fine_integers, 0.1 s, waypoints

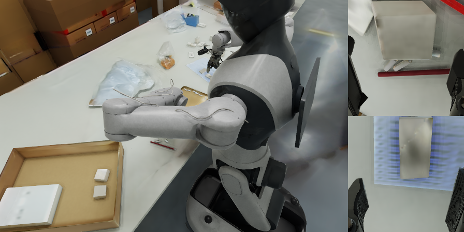R 354 -489 77, 17 -5 -98, -23 -97 1, 69. L 300 106 60, 19 -2 -98, -98 1 -19, 70. Camera -95 609 874, 38 -55 -74, -82 -57 0
35357,-48934,7720,30811,-3584,2760,6911,30003,10583,6008,-21195,21377,-2198,7034

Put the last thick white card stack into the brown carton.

35259,-48453,8894,30698,-3645,3704,6958,29996,10697,5115,-20941,21226,-1686,6988
